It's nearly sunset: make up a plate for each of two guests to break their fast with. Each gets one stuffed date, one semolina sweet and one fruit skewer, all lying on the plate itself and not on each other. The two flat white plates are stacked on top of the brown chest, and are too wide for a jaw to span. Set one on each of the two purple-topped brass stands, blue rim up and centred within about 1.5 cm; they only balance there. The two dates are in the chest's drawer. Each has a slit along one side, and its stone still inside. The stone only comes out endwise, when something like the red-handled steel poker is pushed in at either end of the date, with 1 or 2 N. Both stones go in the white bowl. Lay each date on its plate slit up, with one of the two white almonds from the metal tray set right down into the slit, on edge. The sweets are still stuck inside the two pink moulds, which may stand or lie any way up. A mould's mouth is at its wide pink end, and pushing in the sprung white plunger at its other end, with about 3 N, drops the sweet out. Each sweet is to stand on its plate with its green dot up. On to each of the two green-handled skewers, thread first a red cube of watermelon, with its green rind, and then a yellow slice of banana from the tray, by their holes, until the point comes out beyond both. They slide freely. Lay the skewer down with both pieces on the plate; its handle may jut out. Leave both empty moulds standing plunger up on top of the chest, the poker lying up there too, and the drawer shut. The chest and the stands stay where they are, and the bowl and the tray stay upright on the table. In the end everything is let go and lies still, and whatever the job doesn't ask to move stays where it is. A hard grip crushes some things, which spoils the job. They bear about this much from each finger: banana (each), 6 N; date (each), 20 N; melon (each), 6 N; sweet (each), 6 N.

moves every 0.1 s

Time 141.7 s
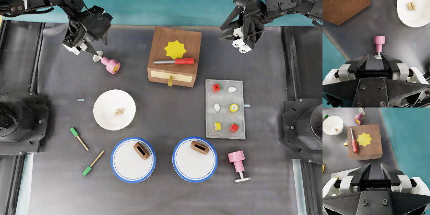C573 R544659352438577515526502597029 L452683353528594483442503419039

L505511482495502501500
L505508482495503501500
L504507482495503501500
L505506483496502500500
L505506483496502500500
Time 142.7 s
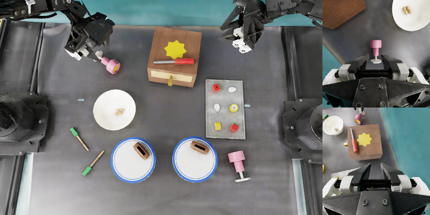C573 R544659352438577515526502597029 L453685349528594479440500420039

hold
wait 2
L501507499
L502513499
L503515497499500501500
L502514497
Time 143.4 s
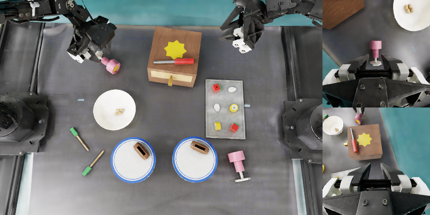C573 R544659352438577515526502597029 L454689348527594479440500420039

L501508499
L501506499
L501507499
L502508498
L502509498
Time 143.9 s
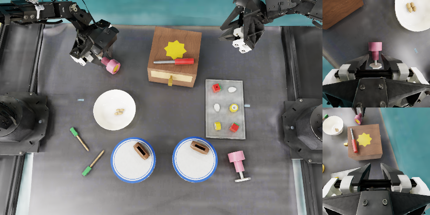C573 R544659352438577515526502597029 L454693347527594479440499420039

L503508498
L501505499
L500502499
hold
hold
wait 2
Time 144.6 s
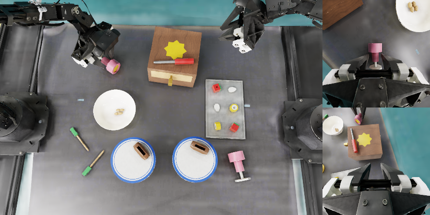C573 R544659352438577515526502597029 L455694347527594479440499420039

L500501500500500500460
L500500500500500500460
L500500500500500500475
L500500500500500500479
L500500500500500500479
L500500500500500500479
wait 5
L500489501
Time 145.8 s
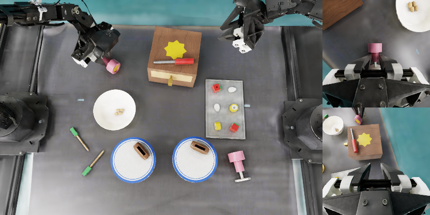C573 R544659352438577515526502597029 L455694347527594478440499420021

L500479501
L506465502503501500490
L512455506507503499490
L516453507508504499490
L521455507510506500490
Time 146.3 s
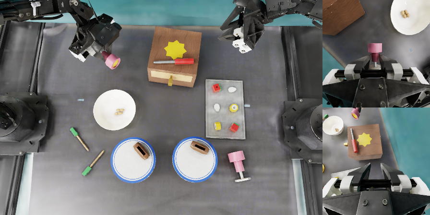C573 R544659352438577515526502597029 L457682347524595481436501423021

L526457508513507501490
L526460507513508501490
L529462506515508500490
L531462506516508500490
L527467505514507499490
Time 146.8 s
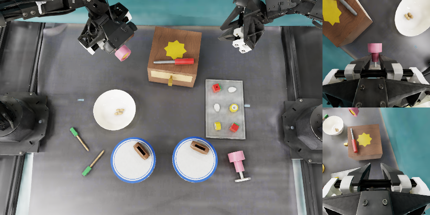C573 R544659352438577515526502597029 L468670348519598496426511433021

L530469503515508500490
L533470503516508500490
L527478501512506500490
L528480498513507500490
L532479498516508501490
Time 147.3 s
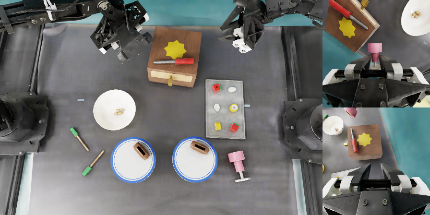C573 R544659352438577515526502597029 L479662347516598513418521447021

L538477492518511501490
L541476488519512501490
L539476485518511501490
L537476484518511501490
L525479491513507499490
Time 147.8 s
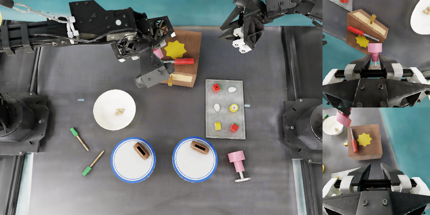C573 R544659352438577515526502597029 L494656339516593533408527470021

L524480489513506499490
L526477487515507499490
L522480488512506499490
R493498492500497500471 L523479481512507499490
R487495484500494501471 L524479480515507499490
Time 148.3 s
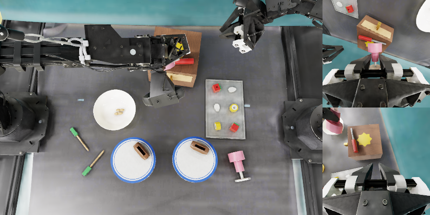C573 R543659351438577515525502597008 L503652332518586547405528486021

R486495484500494501484 L520481484512505498490
R481491477500492502500 L518482481511506498490
R478488471500490503500 L517482482511506498490
R473484465500488504500 L518481481512506498490
R480487476501491503500 L513483486509504497490
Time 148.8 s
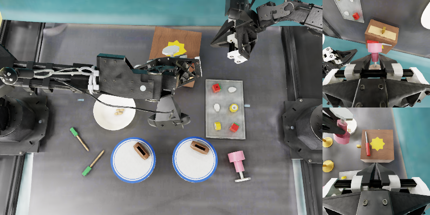C573 R536657341435576506513503599000 L509650322522579558403526502021

R481487475501491503500 L512482484509504497490
R480485472501490503500 L513480482510505498490
R477483463500488503500 L515480477512506498490
R482487472500491503500 L512482483509505497490
R485487473500491503500 L510482481509505497490
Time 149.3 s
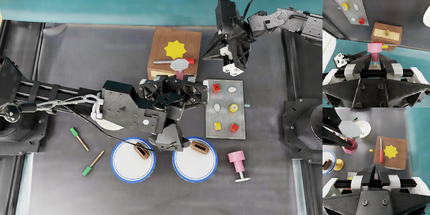C573 R529654329433574497499503600000 L513647312527571565404523514021

R484484470500491504500 L510481479510505498490
R481483461500488504500 L511480473512506498490
R485486470501490503500 L509482479509505497490
R487486470500491503500 L508483478509505497490
R488485468500490503500 L507484477510505498490
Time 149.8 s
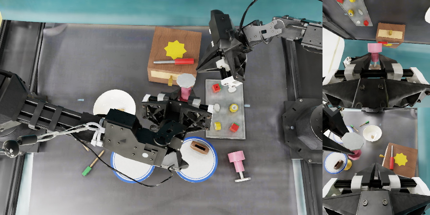C573 R524650317432572488486503599000 L516646301531563572405518525021

R486482460500488504500 L508485471512506498490
R489486470500491503500 L506485477508505497490
R491486470500491503500 L505487476509506497490
R491485466500490504500 L504489475511506498490
R490483458500488504500 L504491469512506499490
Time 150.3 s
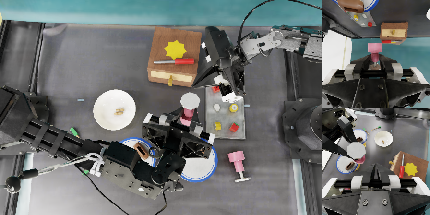C573 R520646304432570478472503596000 L517646289537553576408512537021

R492486468500491503500 L503490474508505498490
R495485469500491503500 L502492474508505497490
R496484465500490504500 L501495475510505497490
R495482457500488504500 L500499468511507498490
R496487468499491503500 L500496476508505498490
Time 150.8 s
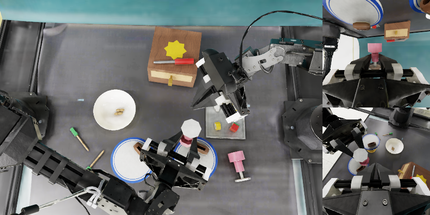C573 R518642289434568468458502591000 L517650275544544578412504547021

R498487468499491503500 L498500478507504497490
R500485466499490503500 L498507480508504497490
R501483458500488504500 L498512476509505497490
R500486467500491503500 L498505481506504497490
R497493472500493503500 L500500491504502497490
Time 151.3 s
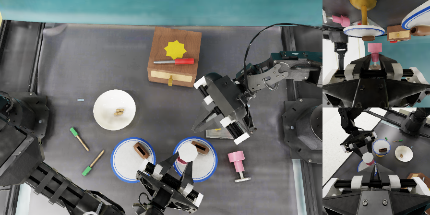C573 R518639276437566460447501585000 L515657265549537579416498554021

R494500476499494503500 L501498500502500496490
R494502475499494502500 L502499504501499496490
R494505477499495501500 L502497504501499496490
R495504480500495501500 L503496504500500496490
R496503486500497501500 L503493503501500497490
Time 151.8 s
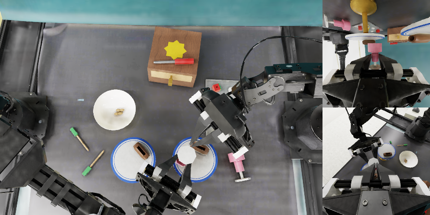C573 R517640268438565456442500581000 L515661265549536579416498554021

R496504490 L503492503501500497490
R496506493 L502490504501499497490
R496507493 L502488503500499496490
R496509492 L502489503501499496490
R497510492 L502489504501499496490
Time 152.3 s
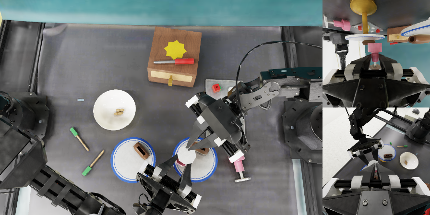C573 R515642267437564456442499581000 L515661265550535579416498553021

R498510493 L502490503500500497490
R499508494 L502492502
R500505495 L501492502
R501504495 L501494502
R501503496 L501494502
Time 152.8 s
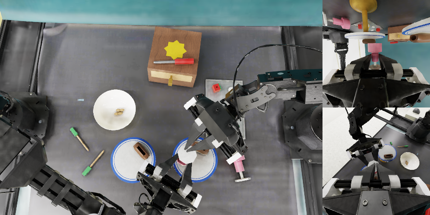C573 R514643266437564456442499581000 L515660265550534580416499554021

R501503496 L501495502
R501503495 L500496501
R501503496 L500498500
R501503498
R501502499
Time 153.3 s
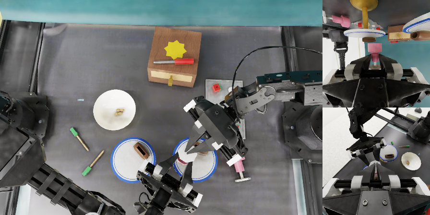C573 R514644265438564455441499581000 L516658266550534579415500553021

hold
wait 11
R500505499
R499509498
R500512499
R500512499
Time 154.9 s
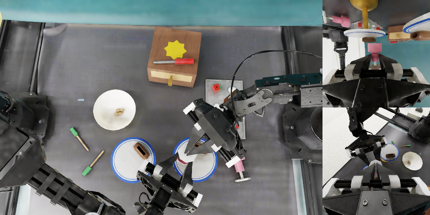C573 R514646264438564455441499581000 L516659266550535579415500553021

R499511500
R500511500
R500510500
R500509500
R500510500
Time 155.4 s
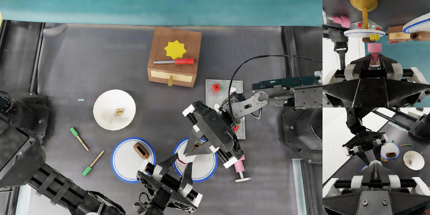C573 R514650264438564455441499581000 L516659266550535579415500553021

R500509501
R501507500
R500504500
R501504501
R501504501
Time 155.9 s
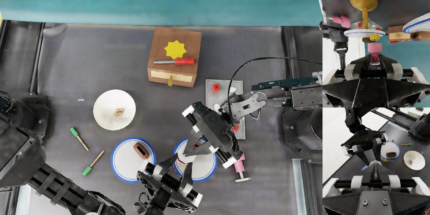C573 R514651264437563455441499581000 L516659266550535579415500553021

R501504500
R501504500
R501503500
R501503500
R501504501
R502504500
R501503500
R501492501
R501482501
R507470504
R512460509500499501500
R514455512501499502500
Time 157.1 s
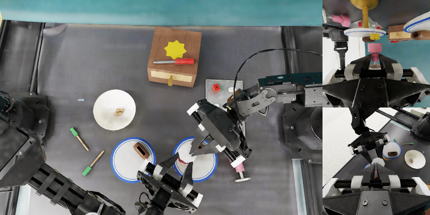C573 R518645265441566454439502579000 L516658266551534579416501554021

R518475506505495499500 L499502500
R521494496509491495500 L499502500
R522510488511488493540 L499502501
R521515483512486493540
R520519483513486493529
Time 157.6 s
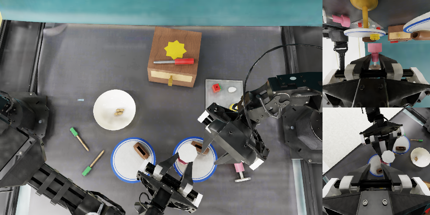C573 R528648261456578456427498568035 L516658266550534579415501553021

R521523484513486492509
R521526487513487492500
R522527489514487492500
R522527491514487492500
R522525492514486492500
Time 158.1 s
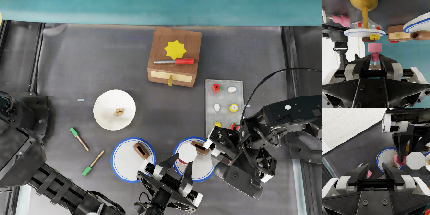C573 R538660255477591466414497550039 L516658266550534579415500553021

R521523494514487493500
R521522496515487493500
R520521497515486494500 L501492506500499500490
R520520499515486495500 L502484512500498500490
R516516500514488496500 L504481525500495500490
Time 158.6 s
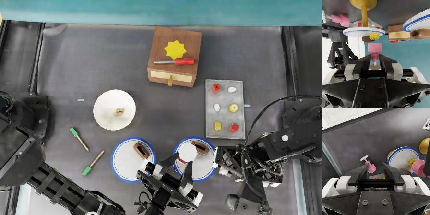C573 R546670253491598482405497531039 L516658266550535579415500553021

R513513502512490497500 L505479538500492499490
R511511502511491498500 L506480546499491499490
R507507502507495499500 L505484533499494499490
R506505502507495499500 L503487531499494499490
R507506504509493499500 L502489533500494499490
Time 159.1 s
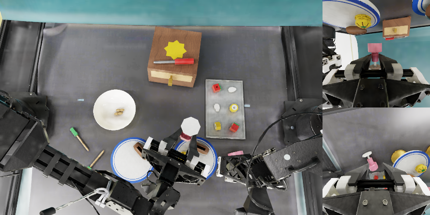C573 R551675254497600497401498517039 L517653281541535584410500544021

R509508503511491498500 L502488540500493500490
R507505502507494499500 L502490533500494500490
R506504503507495500500 L500493534500494500490
R505504504509493500500 L499493536500494500490
R508506503510491499500 L498492542500493500490
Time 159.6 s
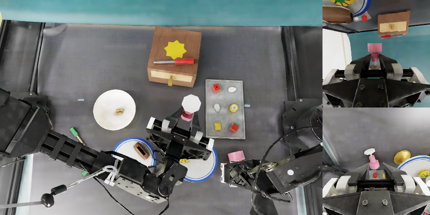C573 R555678255499600510400498505039 L518651295533535588406501535021

R506504502507494500500 L498494533500495500490
R504503503507495500500 L496495534500494501490
R503503505509493501500 L495495535500494501490
R505504505511491500500 L494495541501493500490
R504503503507495500500 L495496533501494500490
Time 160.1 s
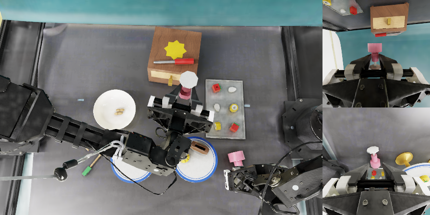C573 R557680256498598521400500493039 L517650310525535590403501526021

R503503504507494501500 L494496534500494500490
R502504506509493501500 L492497535500494500490
R502506505511491502500 L490498541500493500490
R501504504508494501500 L492498533500494500490
R500505504504497501500 L491498533500494500490
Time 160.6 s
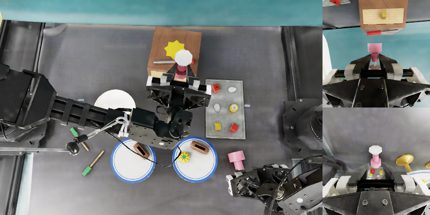C573 R559683257495595532402501482039 L514650324516536592402500517021

R499507506502499501500 L489498535500494500490
R499510506502499501500 L487500540500492500490
R499507505 L489498532500493499490
R498503504 L488501531501494499490
R498499503 L486503532500494500490
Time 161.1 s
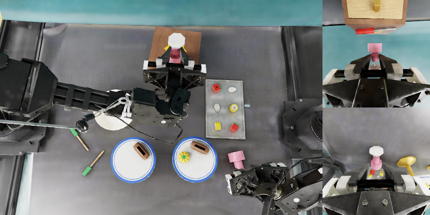C573 R559686258494594534402501481039 L510651337508536593400500508021

R498499503 L484503538500493500490
R498499502 L487501531500494500490
R499499502 L488507527501494500490
R499498502 L490510521501496499490
R499499502 L490513520500496500490
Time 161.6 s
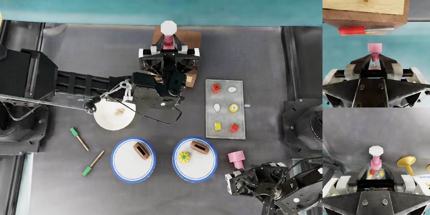C573 R559686258494594534402501481039 L505654348501536593400501500021

L490513519500496501490
L491513518500496502490
L494512513
L497514508
L498516505
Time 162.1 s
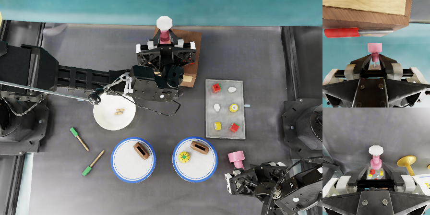C573 R558686259494594534402501481039 L503656353498536593400502497021

L498516504
L498516504
L498517504
L498515504
L498512504
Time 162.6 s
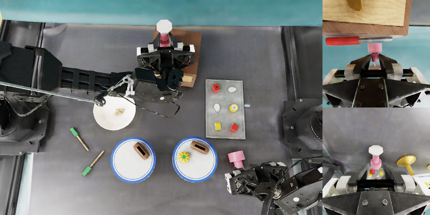C573 R558686259494594534402500481039 L503660353498536593400502497021

L498509504
L498508504
L498508504
L498508504
L499506503
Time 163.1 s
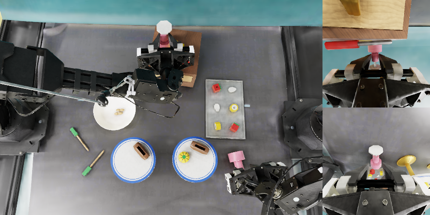C573 R558686259494594534402500481039 L503661353497536593400501497021

L499504502
L500502501
hold
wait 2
L500500500500500500518
L500500500500500500518
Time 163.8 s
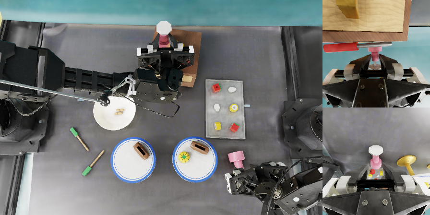C573 R558686259494594534402500481039 L502662354497536593400500497030

L500500500500500500515
hold
hold
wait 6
R500507502
R499513504
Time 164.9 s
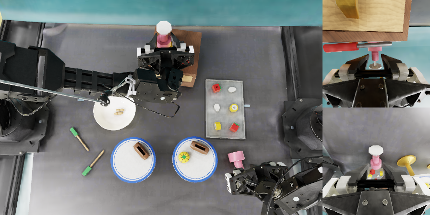C573 R558687259493594534402500481039 L502662354497536593400500497038

R499516505
R499515505
R500511503
R499509503
R500509503
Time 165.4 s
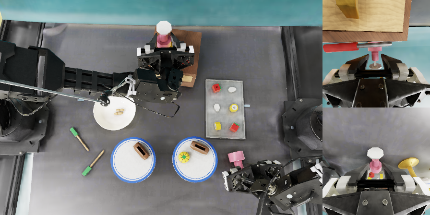C573 R558691260493594534402500481039 L502662354497536593400500497038

R500509503
R500510504
R500510504
R501508503
R501505502
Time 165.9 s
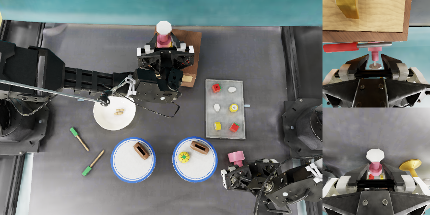C573 R558694261493594534402500481039 L502662354497536593400500496038

R501504502
R501503501
R501502501
R500502501
hold
hold
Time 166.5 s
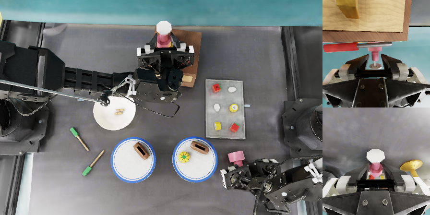C573 R558695261494594534402500481039 L502662354497536593400500496038

hold
hold
hold
R501500500500500500461
R500500500500500500461
R500500500500500500475
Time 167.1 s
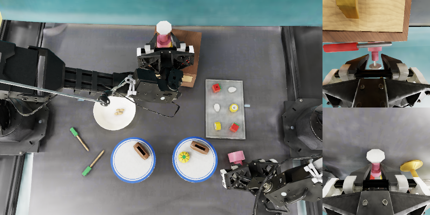C573 R558695262494594534402500481021 L502662354497536593400500496038

R500500500500500500479
R500500500500500500479
R500500500500500500479
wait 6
R499489499 L500496490
R499478500 L501491480
R498469496496501501490 L501487467498501497500
R496466491492503502490 L502484457496501494500
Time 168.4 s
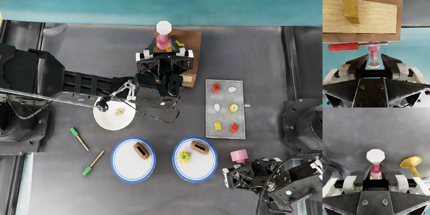C573 R558689262495594533402501482021 L501662348495537593400500495038

R496465489489504501490 L500480454494501492500
R496476492492503501490 L500484469496501494500
R495480490490504502490 L497486470494500493461
R495481487488504502490 L493488467491499490461
R495480486486504502490 L492487462489500489476
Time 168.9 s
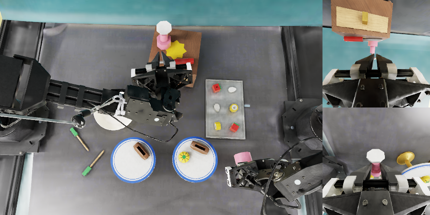C573 R558680258497598520401499489021 L500658334498546589401509493002

R493480485485504502490 L492486456489501488500
R492481484484505502490 L491488456488501488500
R492481484485505502490 L491488459489500489500
R490482483485505502490 L491488459489500489500
R489483482484505502490 L489488458488500489500
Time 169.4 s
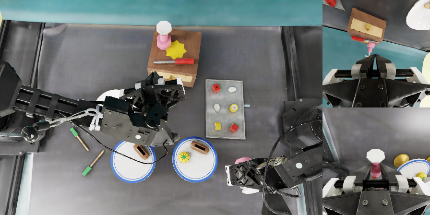C573 R557675253498600500400498497021 L495654317505560580403523489000

R489484483485504502490 L490489460489501489500
R487485483484505502490 L489488460488501489500
R486485482484505501490 L488488459488500488500
R485485484485506501490 L489489462489500489500
R483486484485506501490 L488488462488501489500
